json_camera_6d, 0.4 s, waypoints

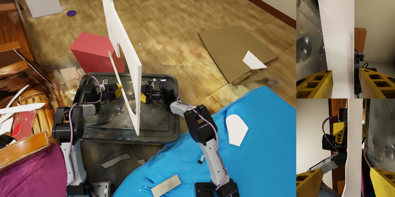R -60 -23 883, -99 -4 10, 6 52 85, 66. L -167 -57 927, 86 -38 34, 6 -58 -81, 35. Camera 878, -1 -47 -88
{"right": {"position": [-0.060, -0.023, 0.883], "rotation": [0.090, -0.855, 0.510, 0.063, 0.516, 0.854], "gripper": 0.066}, "left": {"position": [-0.167, -0.057, 0.927], "rotation": [-0.501, -0.721, 0.479, 0.061, -0.582, -0.811], "gripper": 0.035}}

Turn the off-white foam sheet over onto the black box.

{"right": {"position": [-0.085, -0.034, 0.879], "rotation": [0.103, -0.864, 0.492, 0.018, 0.497, 0.868], "gripper": 0.066}, "left": {"position": [-0.154, -0.075, 0.901], "rotation": [-0.490, -0.759, 0.429, 0.005, -0.495, -0.869], "gripper": 0.009}}
